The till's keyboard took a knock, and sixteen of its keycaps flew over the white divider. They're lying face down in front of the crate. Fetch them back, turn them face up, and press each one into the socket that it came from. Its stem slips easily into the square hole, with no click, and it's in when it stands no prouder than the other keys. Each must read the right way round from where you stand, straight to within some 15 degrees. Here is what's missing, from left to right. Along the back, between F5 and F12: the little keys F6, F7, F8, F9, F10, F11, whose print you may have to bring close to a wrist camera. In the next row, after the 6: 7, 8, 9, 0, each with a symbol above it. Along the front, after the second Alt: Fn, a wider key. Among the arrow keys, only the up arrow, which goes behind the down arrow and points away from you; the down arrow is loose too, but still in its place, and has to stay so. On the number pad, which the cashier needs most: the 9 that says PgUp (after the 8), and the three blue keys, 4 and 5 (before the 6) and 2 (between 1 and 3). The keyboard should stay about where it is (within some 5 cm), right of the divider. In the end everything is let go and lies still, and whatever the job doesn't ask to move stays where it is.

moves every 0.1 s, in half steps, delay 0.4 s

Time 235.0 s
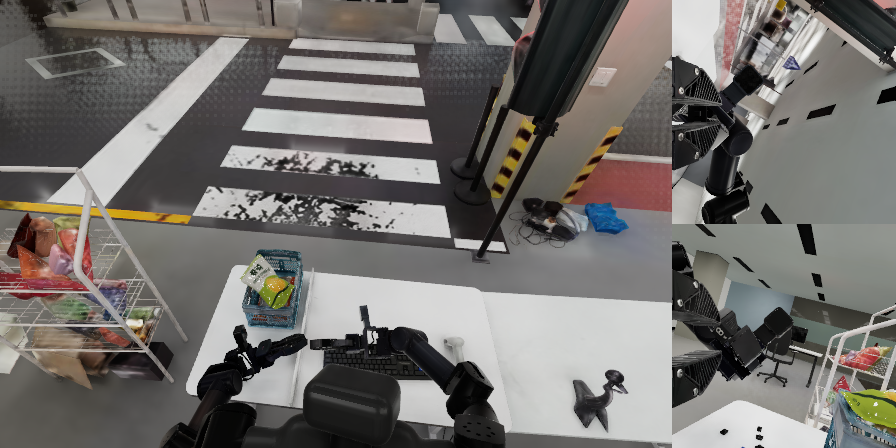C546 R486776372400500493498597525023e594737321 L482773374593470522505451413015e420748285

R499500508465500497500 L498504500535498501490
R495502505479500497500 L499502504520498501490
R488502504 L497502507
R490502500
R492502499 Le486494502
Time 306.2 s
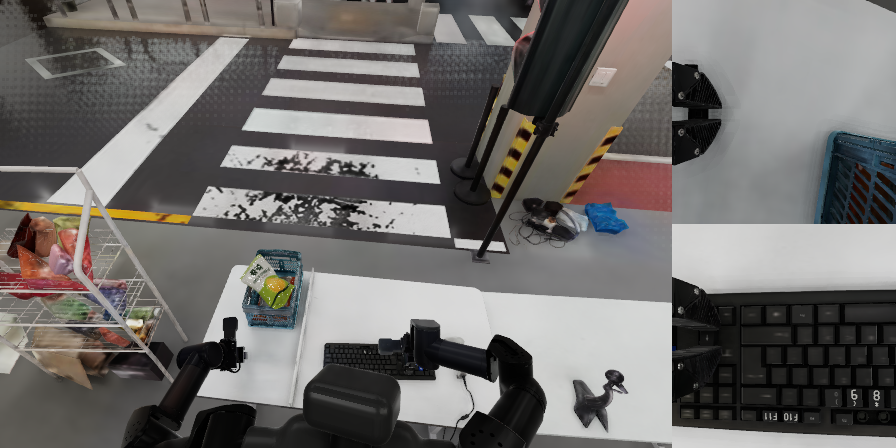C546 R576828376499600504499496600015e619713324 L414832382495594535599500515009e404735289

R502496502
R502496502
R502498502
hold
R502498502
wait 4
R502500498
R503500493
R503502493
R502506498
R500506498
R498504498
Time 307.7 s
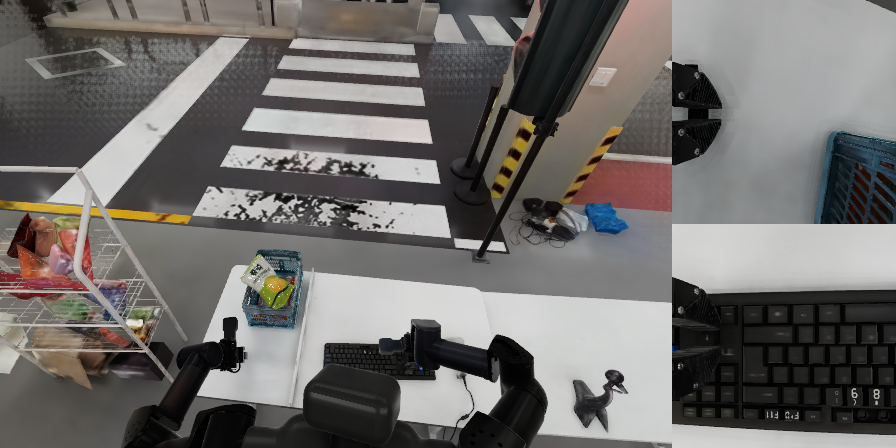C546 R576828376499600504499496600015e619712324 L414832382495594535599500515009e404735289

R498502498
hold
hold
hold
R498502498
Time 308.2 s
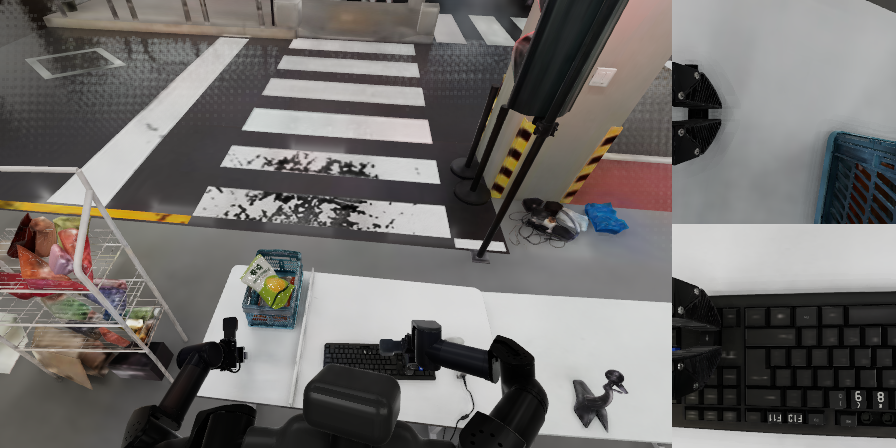C546 R577828376499600504499496600015e620712324 L414832382495594535599500515009e404735289

R496500501
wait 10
R500500502500500500514
R500500500500500500506
hold
hold
hold
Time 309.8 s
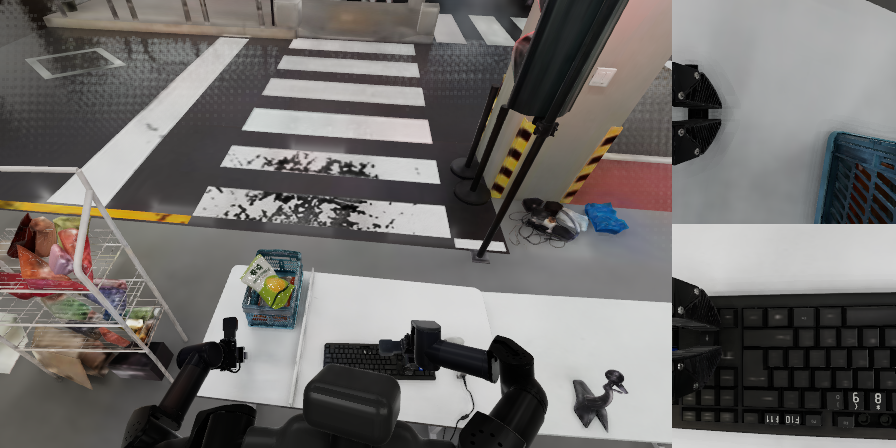C546 R576829376499600504499496600015e619713324 L414832382495594535599500515009e404735289

hold
R502496500
R502490502
R500492500500500500486
R498496498500500500486
R500504498500500500490
R500508500
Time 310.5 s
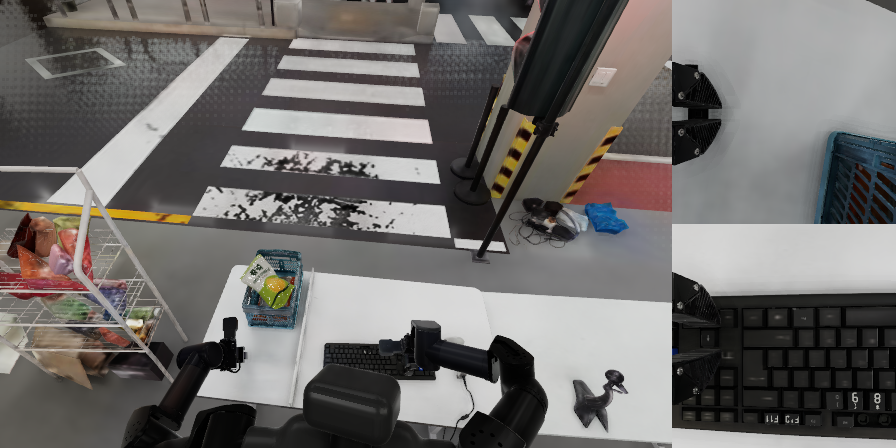C546 R576828376499600504499496600020e619712324 L414832382495594535599500515009e404735289

R500510498
R497510496
R500506498
R500504498
hold
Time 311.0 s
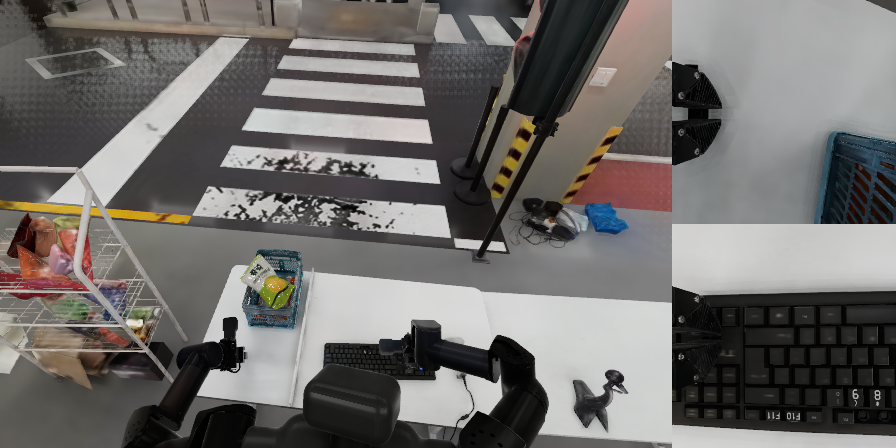C546 R576828376499600505499495600003e620712324 L414832382495594535599500515009e404735289

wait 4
R493486497492506513521 L506486501506506485492
R487472496484512527521 L510470502512512472492
R470464501484514529516 L519458505514510474492
R448464504488514526506 L538452512516508475492
R441472499491510522500 L548460511513508478492
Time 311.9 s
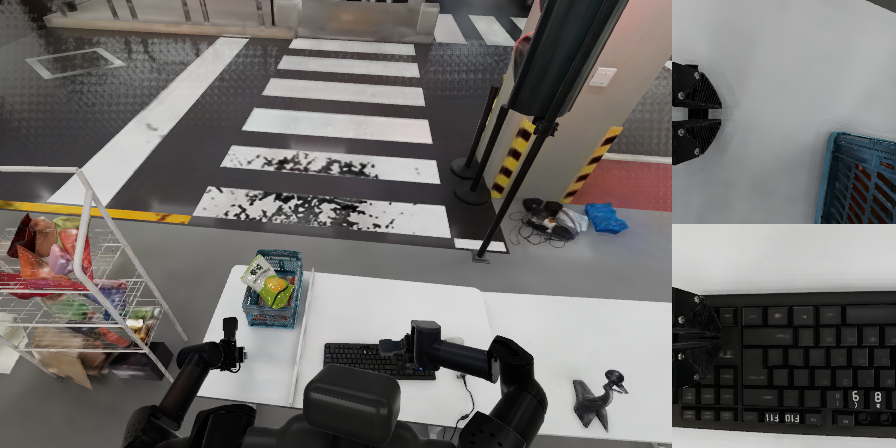C546 R576828375497600503500497600005e620713324 L415832381498594535599497514009e403734289

R441476499489510520500 L542460510513508480492
R435476496487510522500 L551456512515510477492
R439478499489508522500 L544462509513508480492
R441480497489510522500 L546462511513508480492
R437480496487512522500 L552458512515508477492
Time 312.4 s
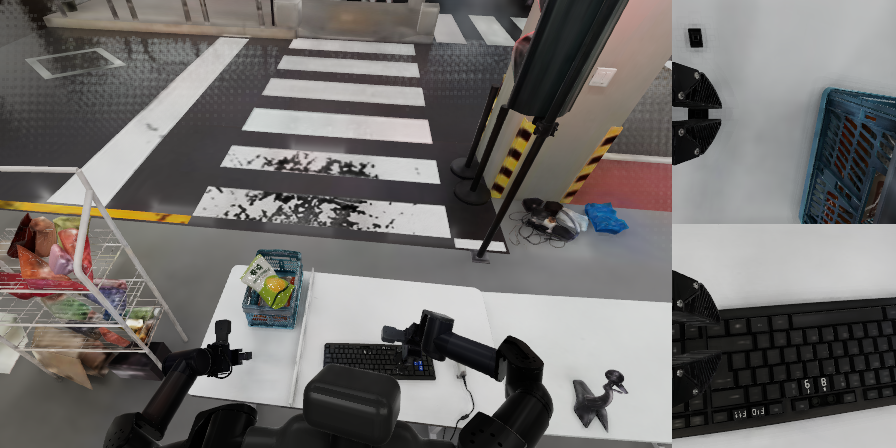C546 R565821374475596492510510599023e621712322 L424824381522588542596474504009e398729283

R441480497489510522500 L546460511513508480492
R439480497489508522500 L546462511513508480492
R435480496487510522500 L551458512515510477492
R439480495489510520500e483528497 L546462511513508478492
R441480495489510522500e485530492 L546462511513508478492
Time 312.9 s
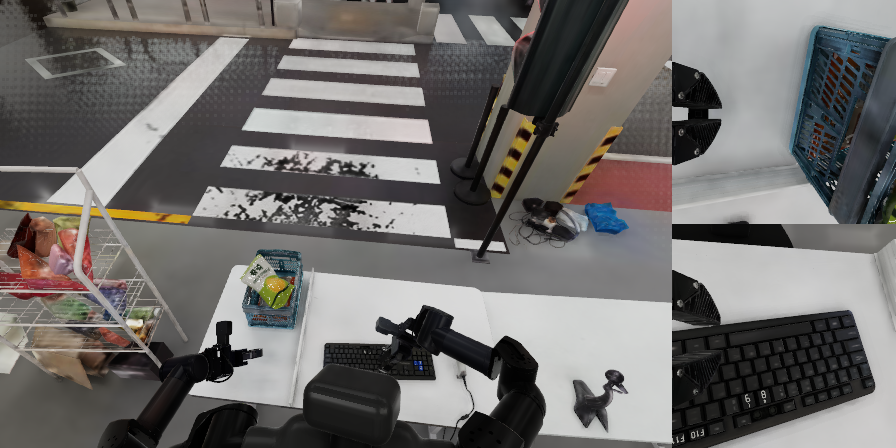C546 R548816372455588485515524596023e619715323 L437816381543577548589455493009e396727279

R434478494486512525500 L552460510515508477492
R441480495487510522500 L548466509513508480492
R441480497489510522500 L550464506511508478492
R435478496488510524500 L552460510512508476492
R439480495489508520500 L546462511513508480492
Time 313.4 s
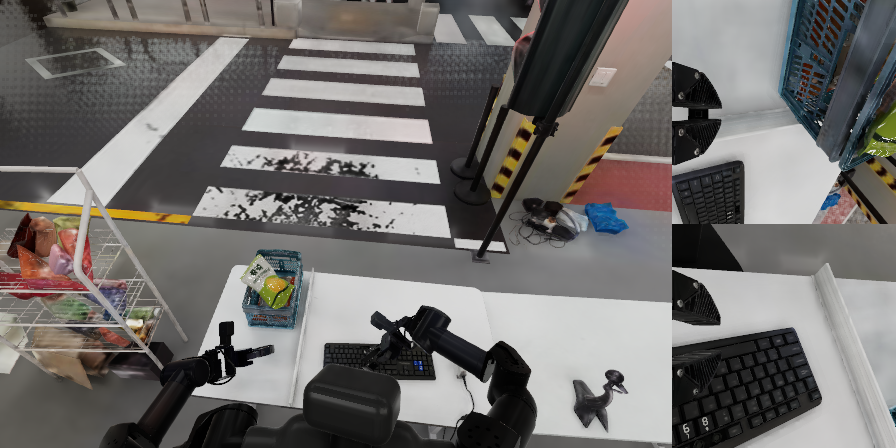C546 R533811370438576481517537591023e615720323 L449808382561561551577439481009e397728277

R441480495489510520500 L546462509513508480492
R437476496488512524500 L550456510514508475492e523526503
R443480495487510522500 L546460511513508478492e523526503
R443478497487508522500 L544458511513506478492
R437472498488510524500 L546452511515508477492
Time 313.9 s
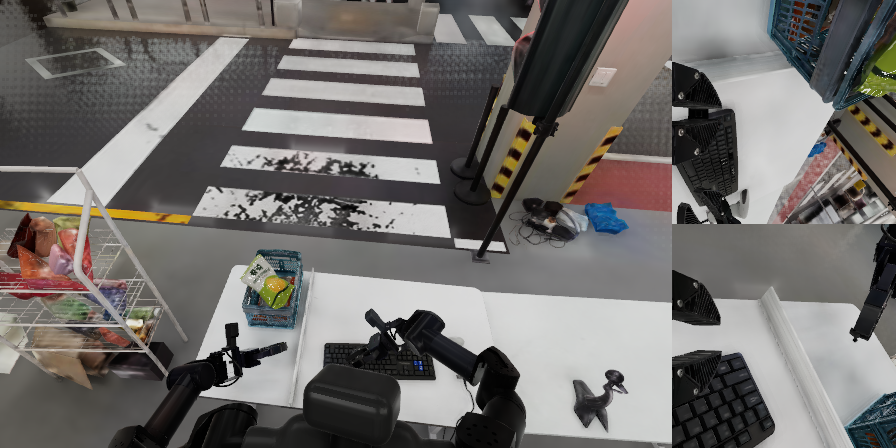C546 R516806369423560480516550585023e609726322 L462800381575544550562428470009e400732277

R443476495489510520500 L546460507513508480492
R444476495487510520500 L542458512513508478492
R439468497488510524500 L546452511512508476492
R443472495489510522500e469532483 L542456510513508480492
R438464493486512525500e466534477 L546446509514510475492
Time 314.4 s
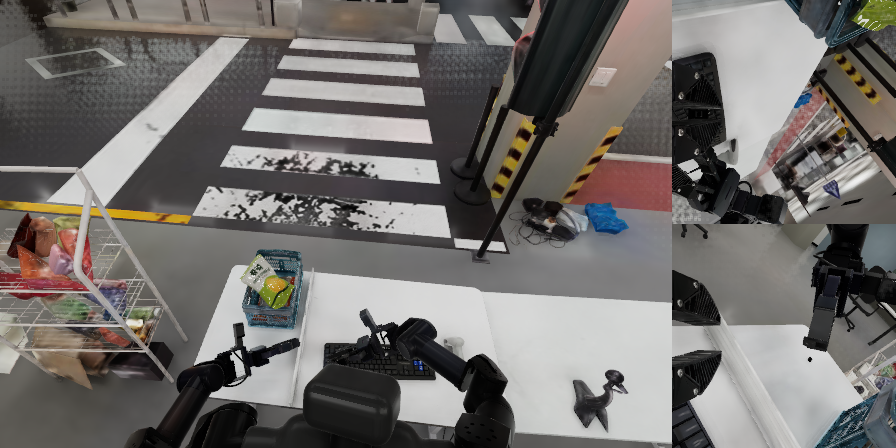C546 R501800367410540481512562578023e603732321 L474791381586522547544420458009e405738278

R428450495483514531500 L552434510517510469492
R428434495481514533500 L552424510519512467492
R439428495481514533500 L544420507517512467492
R467454499491508520500 L522448511511506482492
R490484498497502507500 L505478509505500495492
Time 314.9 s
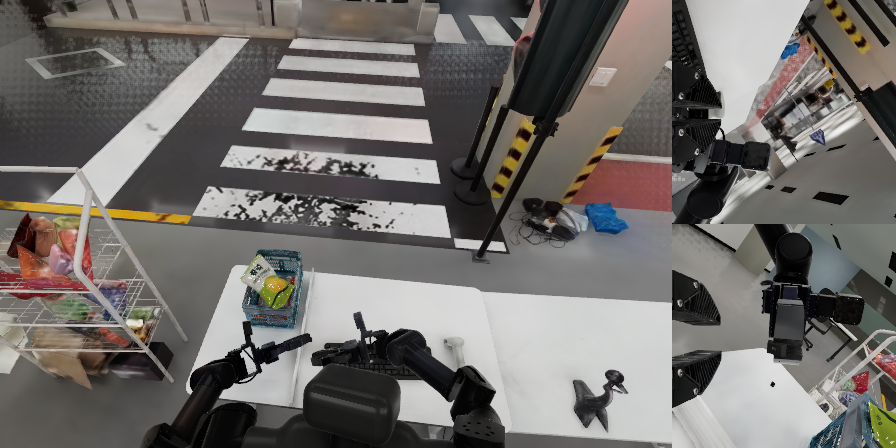C546 R485792366403519487505572569023e596739317 L486781381592498540521418447009e411742282

R503496504 L497492507
R503498504 L499490506
L499490506
L499490506
L499492504
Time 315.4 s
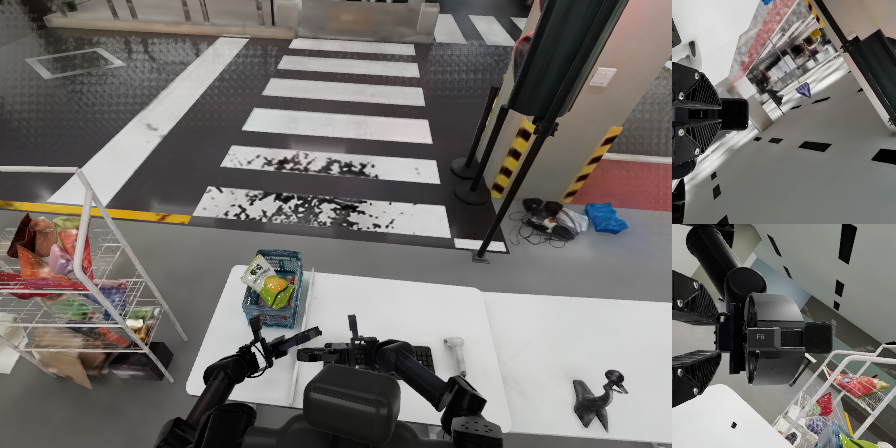C546 R475781365400500493496579561023e591744313 L493770382592479533504420440009e416746286

L498494502
L498496502
hold
hold
hold
hold
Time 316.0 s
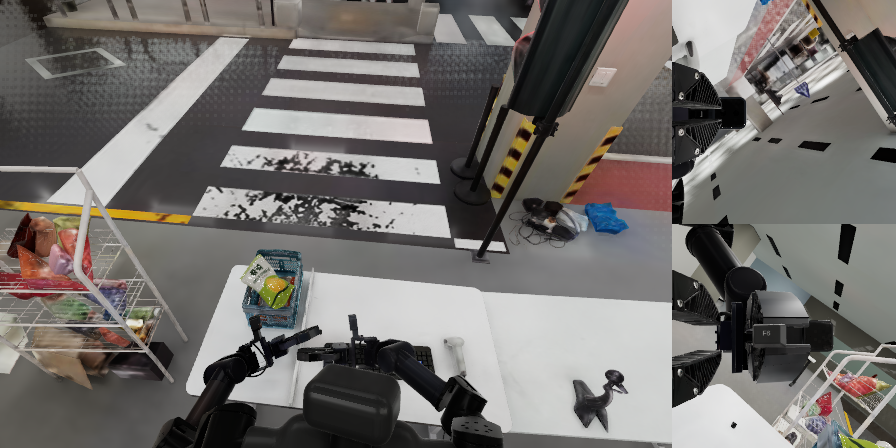C546 R475781365400500493496579561023e591744313 L493769382592479533504421439009e416746286

R510500500516500500500 L488500500486500498492
R522500501531500501500 L477502497469500499492
R530500499535500503500 L469506495465500499492
R530502497535500503500 L466506491465502497492
R531498501535500503500 L466508489463502498492
R531496503535500503500 L464512489464500500492
R528492510535500503500 L467516485464500500492
R526490512535500501500 L469520483464500500492
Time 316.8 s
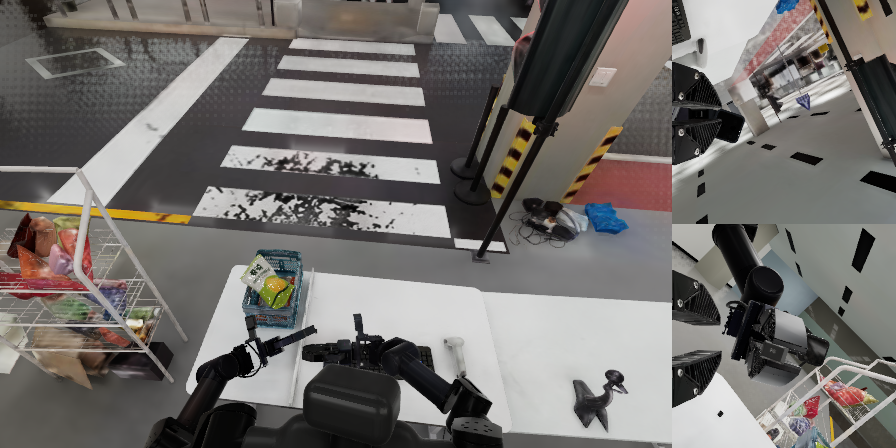C546 R480781367400500494495564576023e595744311 L488769382591484537502410456009e412743285

R515486518535500501500 L476524477465500499492
R508482523533500503500 L484526476467500499492
R500486516521500503500 L493522481478500499492
R492490511516500501500 L502516486480500499492
R485492508520500501500 L510514488480500499492
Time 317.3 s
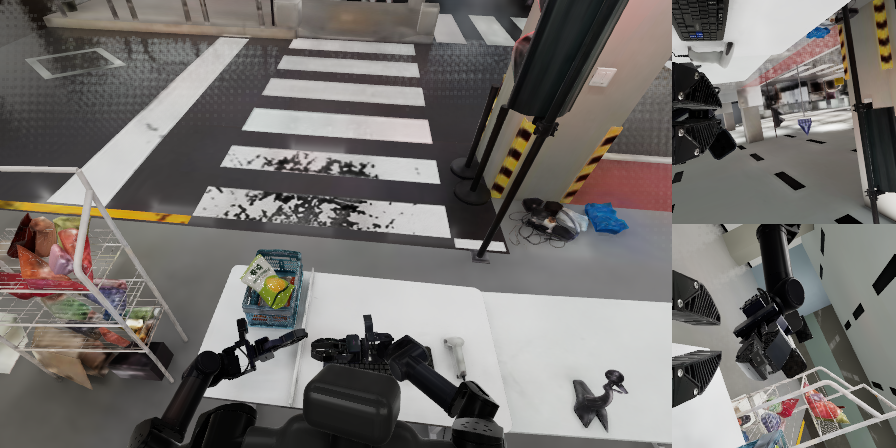C546 R487779369400501494494537593023e598743310 L481771379591495540500401487009e406739284

R483490507519500503500 L512514486482502499492
R487494506514500502500 L510514486484502499492
R486498502508500501500 L507510491490502500492
R484498499 L503506495
R487500496 L502504498
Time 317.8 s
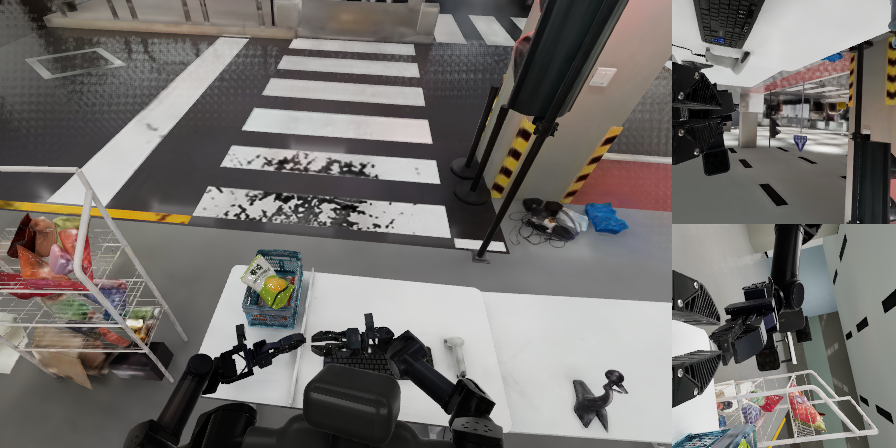C546 R486775373400500494494517598023e596743312 L480774376591502541499400507009e405738283

R489500496 L501504496
R490502498 L501504496
R491502497 L501504496
R496500499 L501504496
R498500498500500500485
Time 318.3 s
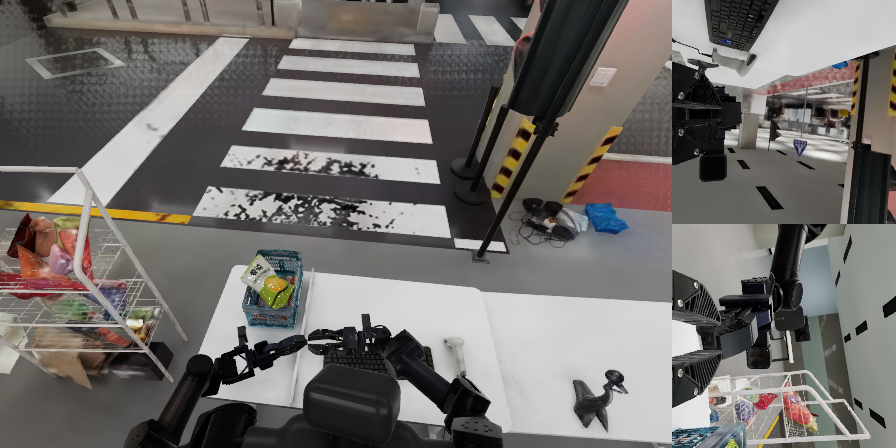C546 R484775374400500494494512599023e593744312 L481776375591504540499401512009e405738283

R498500498500500500485
R497502496500500500489
R498500498500500500495
R500500498500500500495
R500500498500500500495
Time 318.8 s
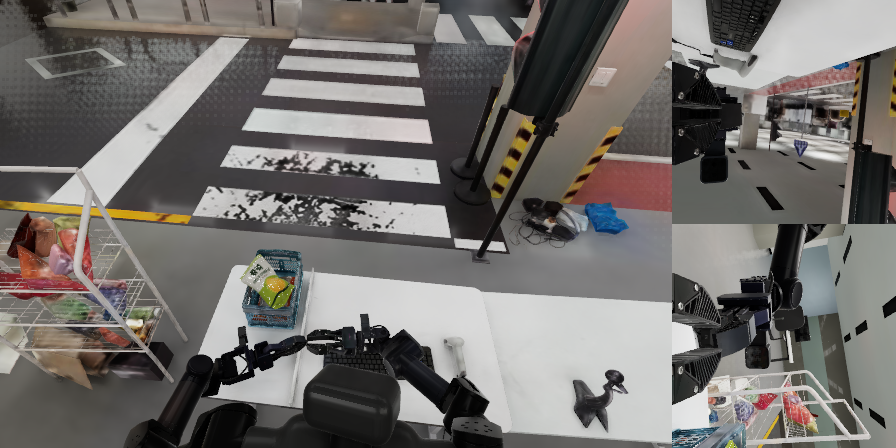C546 R483775374400500494494512599017e593744312 L481776375592504540499401513009e405738283

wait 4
L500500500500500500514
R500500500 L500500500500500500510
R512500502490510489490 L484500499500500514514
R527502504482518478490 L467502499500500526508
R547504505482518476490 L444502503500500528505
R551504504485516480490 L432510505500498526500
R546506507488514486490 L436512506501498520500
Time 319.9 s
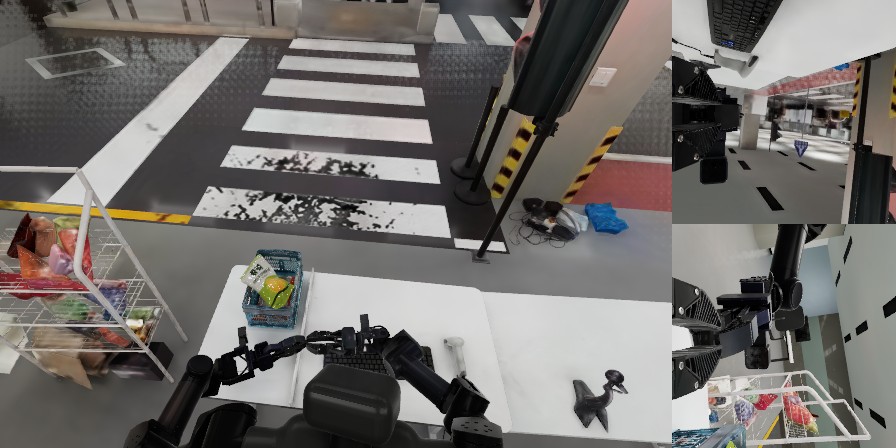C546 R483775373400502496496514599014e594743312 L481777374592506540501401513018e405737282

R544512509488514486490 L440518505501500520500
R547522513485516482490 L434528506499500522500
R545520515487516484490 L438524508499498520500
R539522516489514483490 L440526507499498520500
R541528518487516482490 L436532508499498522500
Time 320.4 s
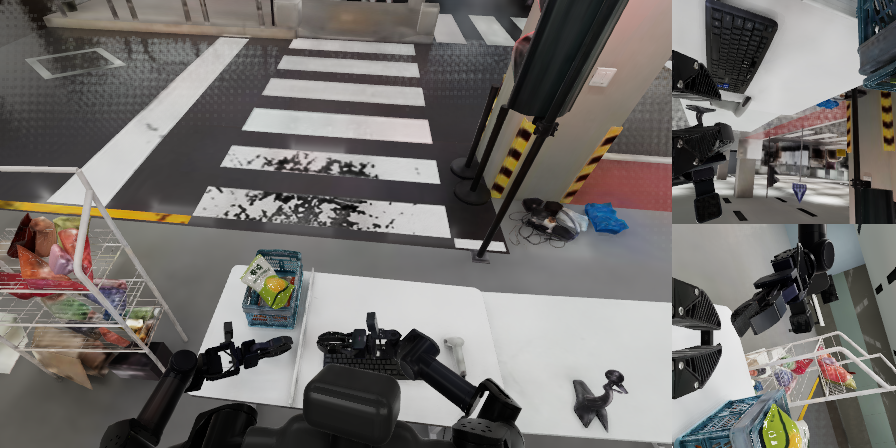C546 R493778375402520510515527595014e610738308 L468780374588526539522403514023e397728281

R539524518487514484490 L441528509499498520500
R538524520488514486490 L443528511499498520500
R538530524487518484490 L437532512500500524500
R536528521489516483490 L445530509501500520500
R536528521487514484490 L447532510501500520500
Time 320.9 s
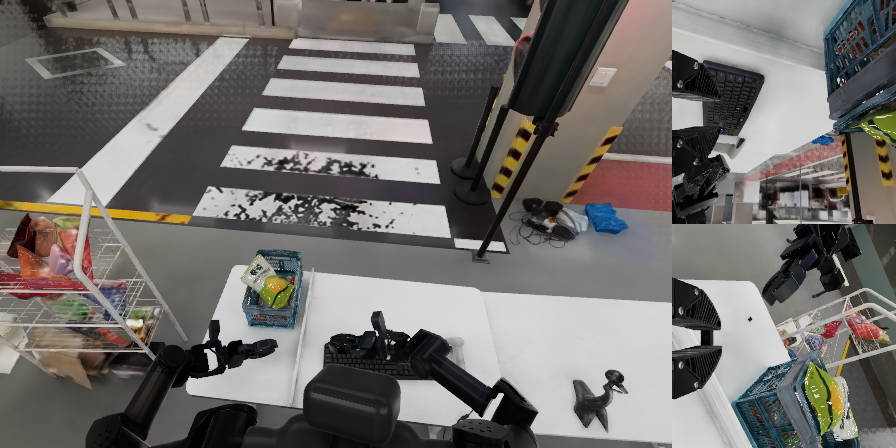C546 R504785378409536519533535588014e617734306 L453788374582543539540410515023e393723282

R538532524485516482490 L441538509499498522500
R534530523487516484490 L445532513499498520500
R530530522490516485490e489506506 L447534510499498520500
R532536523487516482490 L445538511499500522500
R529532520487514484490 L449534510501500520500
